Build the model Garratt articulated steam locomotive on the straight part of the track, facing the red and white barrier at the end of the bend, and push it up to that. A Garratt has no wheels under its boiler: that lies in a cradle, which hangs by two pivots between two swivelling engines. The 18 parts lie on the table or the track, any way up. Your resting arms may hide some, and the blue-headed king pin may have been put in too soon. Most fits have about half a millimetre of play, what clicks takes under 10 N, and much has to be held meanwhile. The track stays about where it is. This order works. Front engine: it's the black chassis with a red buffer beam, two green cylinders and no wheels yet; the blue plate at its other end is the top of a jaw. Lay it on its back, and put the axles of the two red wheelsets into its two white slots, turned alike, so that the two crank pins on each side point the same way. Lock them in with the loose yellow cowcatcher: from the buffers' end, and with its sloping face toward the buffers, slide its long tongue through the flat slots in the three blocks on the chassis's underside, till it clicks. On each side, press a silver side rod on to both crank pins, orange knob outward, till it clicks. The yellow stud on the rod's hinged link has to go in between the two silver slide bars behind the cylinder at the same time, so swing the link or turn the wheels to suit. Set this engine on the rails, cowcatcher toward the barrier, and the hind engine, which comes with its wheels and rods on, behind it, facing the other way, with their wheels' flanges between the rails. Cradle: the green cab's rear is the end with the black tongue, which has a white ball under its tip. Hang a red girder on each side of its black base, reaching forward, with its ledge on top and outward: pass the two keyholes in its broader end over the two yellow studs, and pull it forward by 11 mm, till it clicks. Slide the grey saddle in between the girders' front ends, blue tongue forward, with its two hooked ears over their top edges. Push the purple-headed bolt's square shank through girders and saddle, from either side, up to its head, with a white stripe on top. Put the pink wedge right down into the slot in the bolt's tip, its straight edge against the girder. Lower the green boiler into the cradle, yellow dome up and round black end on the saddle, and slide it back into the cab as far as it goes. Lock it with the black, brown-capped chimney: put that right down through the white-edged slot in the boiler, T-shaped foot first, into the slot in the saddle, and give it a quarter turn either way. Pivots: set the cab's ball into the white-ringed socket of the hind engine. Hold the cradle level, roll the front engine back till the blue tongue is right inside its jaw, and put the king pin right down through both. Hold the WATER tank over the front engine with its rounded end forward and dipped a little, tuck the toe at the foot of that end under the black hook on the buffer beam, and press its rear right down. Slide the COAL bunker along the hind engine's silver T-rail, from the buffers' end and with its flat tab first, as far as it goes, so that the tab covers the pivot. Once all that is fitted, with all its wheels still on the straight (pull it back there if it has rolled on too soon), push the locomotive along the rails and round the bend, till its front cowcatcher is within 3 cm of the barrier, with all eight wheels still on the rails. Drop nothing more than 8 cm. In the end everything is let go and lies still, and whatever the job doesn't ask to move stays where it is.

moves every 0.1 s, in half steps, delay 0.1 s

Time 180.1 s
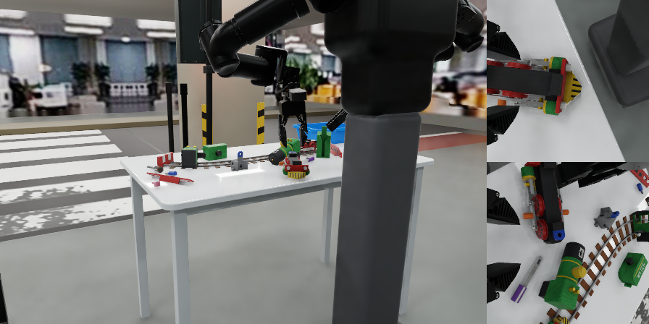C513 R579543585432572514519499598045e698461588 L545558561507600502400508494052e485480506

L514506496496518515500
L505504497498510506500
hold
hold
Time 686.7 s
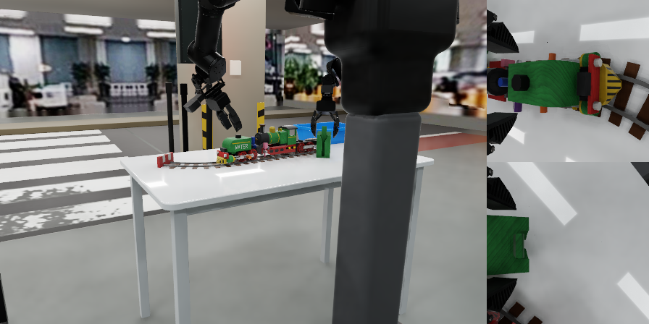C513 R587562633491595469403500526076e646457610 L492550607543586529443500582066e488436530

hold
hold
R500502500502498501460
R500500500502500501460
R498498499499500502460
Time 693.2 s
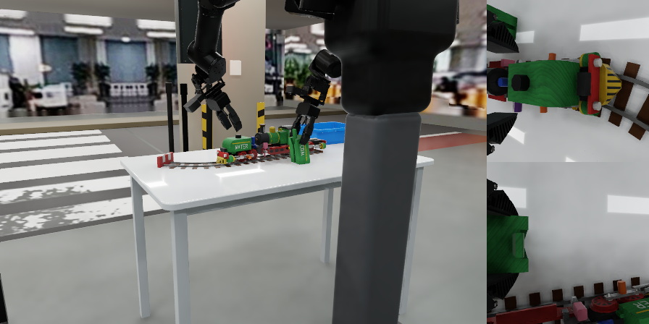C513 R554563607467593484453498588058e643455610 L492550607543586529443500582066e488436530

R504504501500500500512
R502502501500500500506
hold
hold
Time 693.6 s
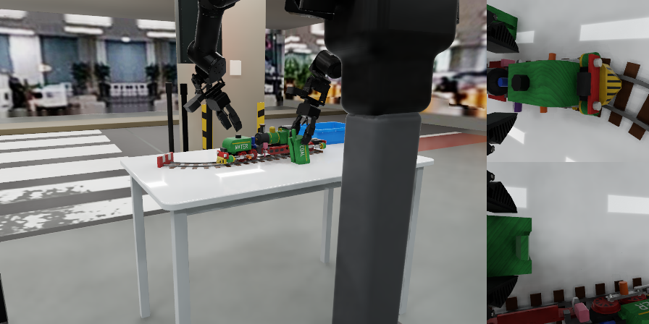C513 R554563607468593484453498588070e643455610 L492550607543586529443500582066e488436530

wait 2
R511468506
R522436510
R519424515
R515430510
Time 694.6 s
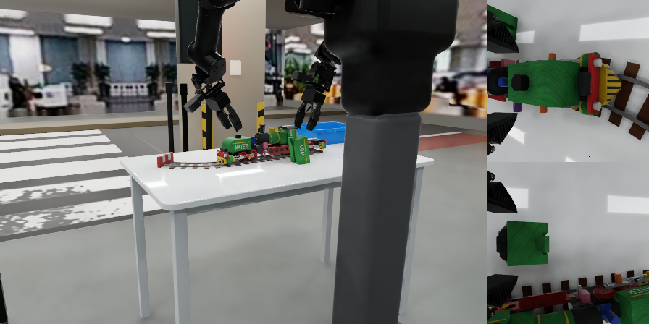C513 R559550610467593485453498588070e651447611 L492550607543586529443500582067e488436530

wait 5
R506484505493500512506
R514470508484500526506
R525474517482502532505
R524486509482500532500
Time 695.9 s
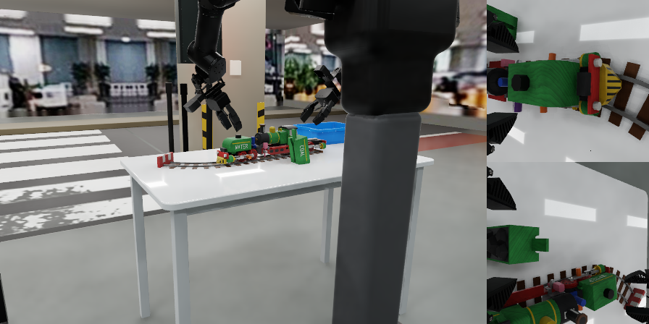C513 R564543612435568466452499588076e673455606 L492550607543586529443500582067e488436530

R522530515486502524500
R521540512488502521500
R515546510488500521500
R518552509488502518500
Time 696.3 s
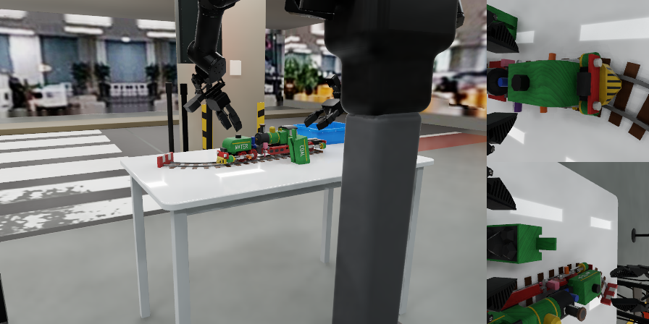C513 R567547615424550459452499588076e673466603 L492550607543586529443500582067e488436530

R515538510494502508500
R509520505
R499500504
hold
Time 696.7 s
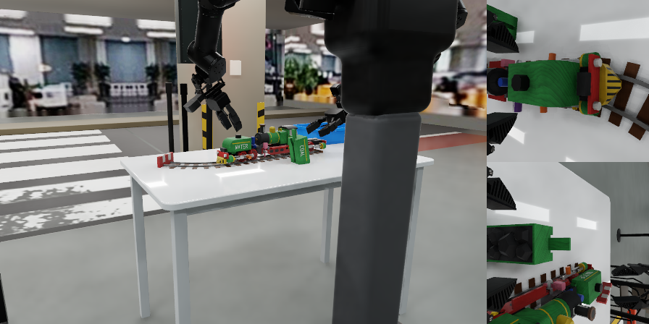C513 R569553616421544458453500588076e668474601 L492550607543586529443500582067e488436530

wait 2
R480512489
R462522480499502502500
R468520479
R480520487
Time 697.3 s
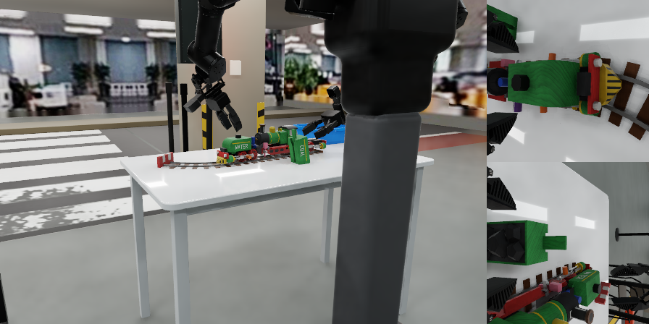C513 R565555613420543458453500588076e666476601 L492550607543586529443500582067e488436530

R479518491
R482512491
R487510494
R488510496
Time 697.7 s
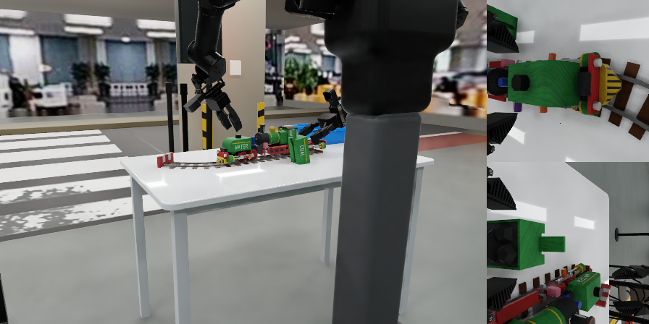C513 R560558611420543458453500588076e662478601 L492550607543586529443500582067e488436530

R488510493
R494508495
R493508497
R491508495
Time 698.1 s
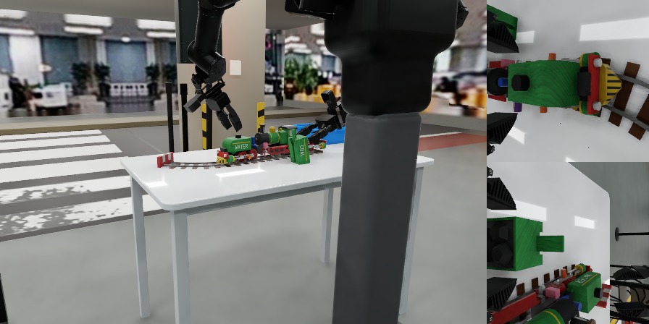C513 R558559610420543458453500588076e661479600 L492550607543586529443500582067e488436530

R489508494
R493508497
R497506498
hold
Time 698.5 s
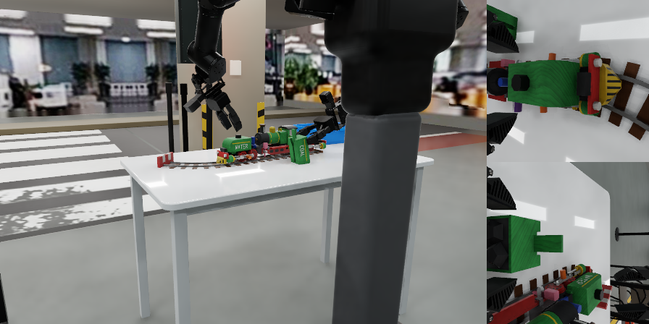C513 R557560609420543458453500588076e659480600 L492550607543586529443500582067e488436530

hold
hold
R502502501501500498460
R500502500500500500460
R500500500500500500460
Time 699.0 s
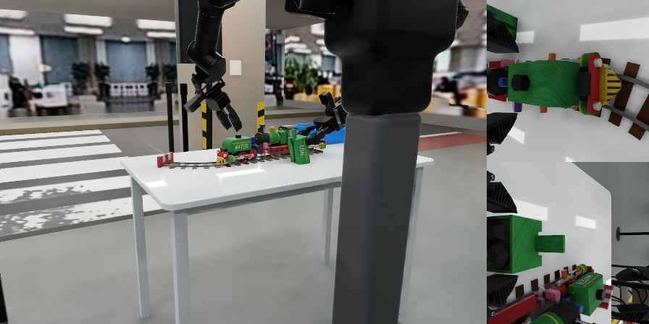C513 R557560609420543458453500588064e659480600 L492550607542586529443500582067e488436530

R500500500500500500460
R500500500500500500460
R500500500500500500460
hold
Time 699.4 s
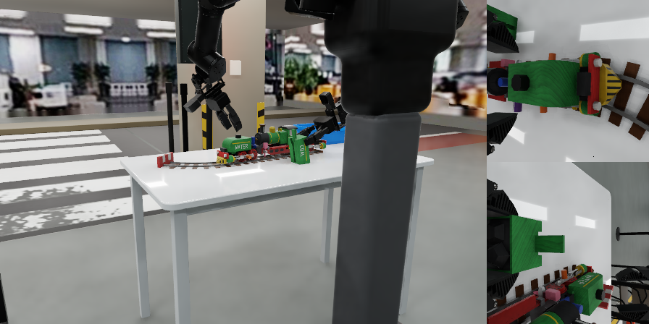C513 R557560609420543458453500588058e660479601 L492550607542586529443500582067e487437529

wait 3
R503472502 L455502477505492497460
R503442505501500498490 L412506453509484492460
R519434533509500489490 L386516434506478492460
R538440551513498480490 L396516438508480493460
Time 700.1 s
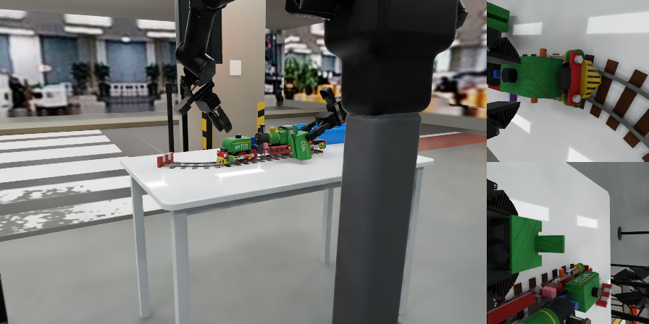C513 R559555610422546459454501589058e664474602 L480550601543583536437499577037e483439523

R553450571518498474490 L426534458510478490470
R557454576521498471490 L453560470511474486482
R549462573521498471490 L494578488511476486500
R539468567521498471490 L512584497510478488500
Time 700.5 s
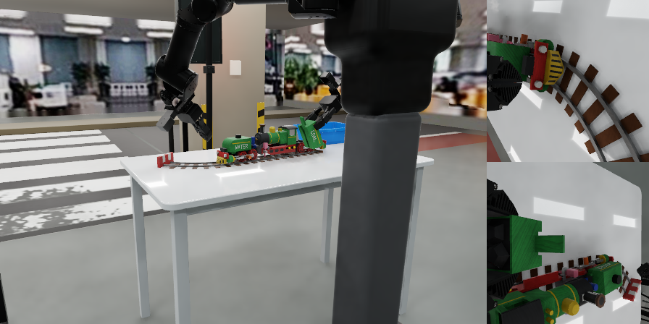C513 R570547624434566465453499588058e671459606 L467558594542576550424498565000e478450514

R531478563521498468490 L520560503507486491500
R527480568523498465490 L511540499504492495500
R520482565522498466490 L505514504
R515484558521498468490 L503506502
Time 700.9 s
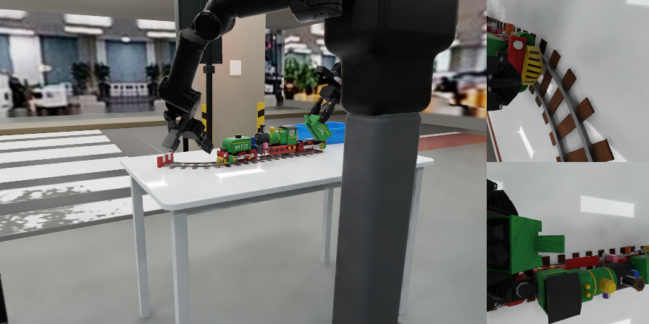C513 R578544638453585476452498587058e668449608 L469569594541571557418500558000e480461513

R519488559520498465490
R521488560520498465490
R520492565522498466490 L504500501
R525500568522498463490 L504500501
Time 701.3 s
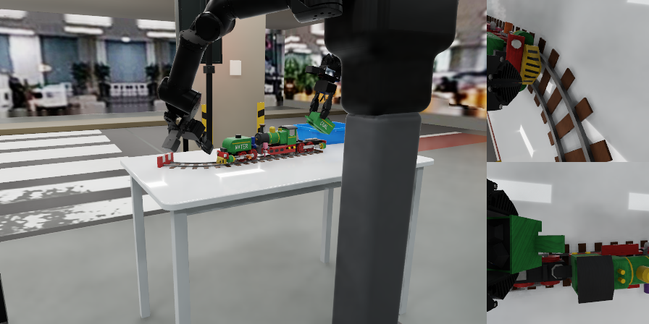C513 R582542650477597489449498586058e658442611 L468569594540571558418500558000e480462513

R526518564520498465490
R527534562518498468490
R532554559516500467490
R535568562517500465490
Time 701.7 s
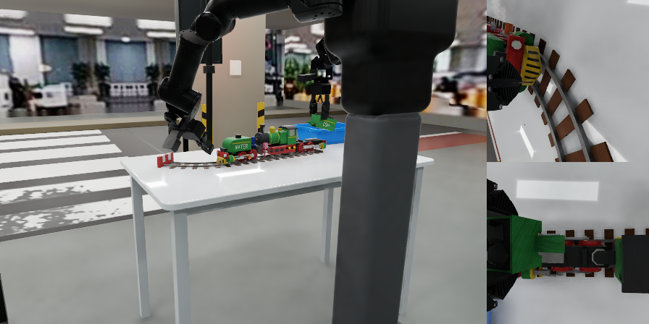C513 R587547663502600503447498585058e643443611 L469569594541571558418500558000e480462513

R528560548514500473490
R524544537511500480490
R517524527507500488490
R509514515505502494490
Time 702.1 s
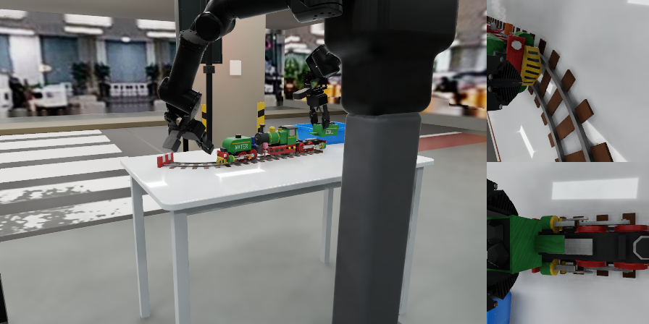C513 R592558672520597512446500584058e629452609 L469569594541571558418500558000e480462513

R505504507
hold
hold
hold
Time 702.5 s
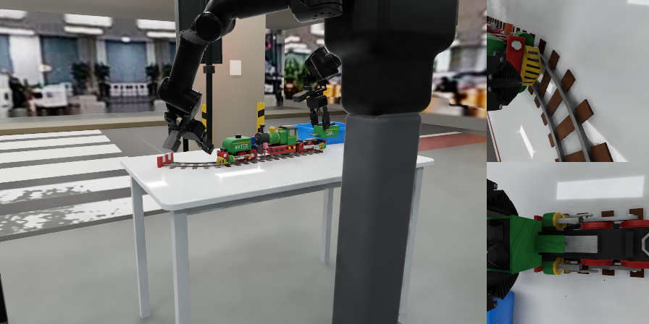C513 R593558672521597513447500585058e628453608 L469569594541571558418500558000e480462513

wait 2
L509506507
L518510512
L521512512
L515514507
L510510503
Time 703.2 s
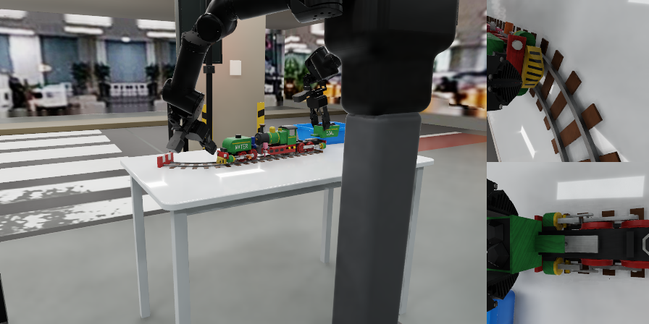C513 R593558673521597513447500585058e628453608 L472570596541571558419499558000e481462515

L507508503
L509506505
L513506506
L510506503
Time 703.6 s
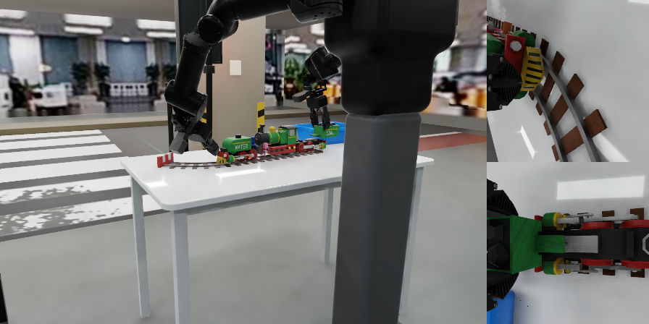C513 R593558673521597513447500585058e628453608 L474571598541571558418499558000e482463516

L506502502
L503502502
hold
hold
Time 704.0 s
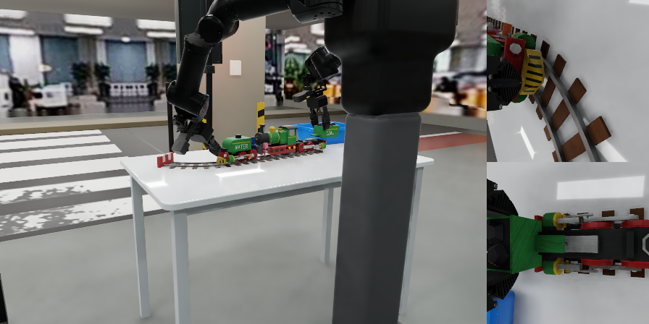C513 R593558673521597513447500585058e628453608 L476572598541571558418500558000e482463516

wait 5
R497508500499498504490
R494514498498498506490
R497516495
R497514495
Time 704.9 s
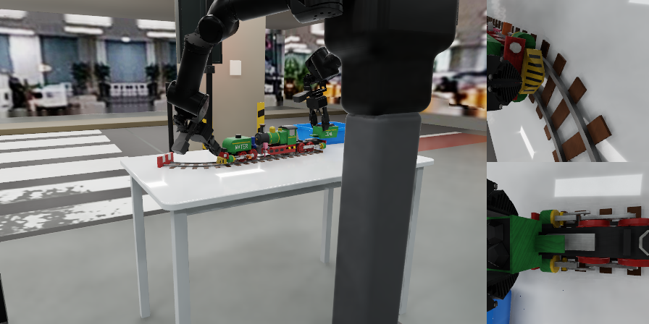C513 R592559673519597513446499584058e628454608 L475572599541571558418500558000e482463516

R492510494
R489508491
R486506489
R483504486
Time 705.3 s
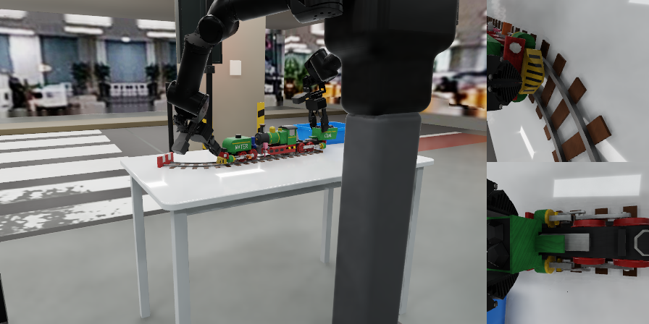C513 R590561672519597513446499584058e627455607 L475572598541571558418500558000e482463516

R483504486
R481504485e503504500
R486504486e504506501
R487506484
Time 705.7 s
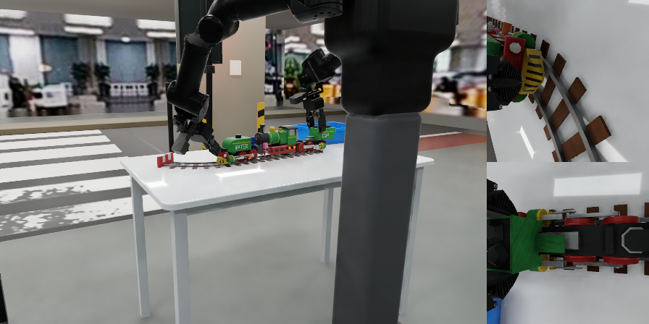C513 R587561670519597514446498584058e625456607 L475572598541571558418500558000e482463516

R489504488
R489504488
R487504487
R486504486
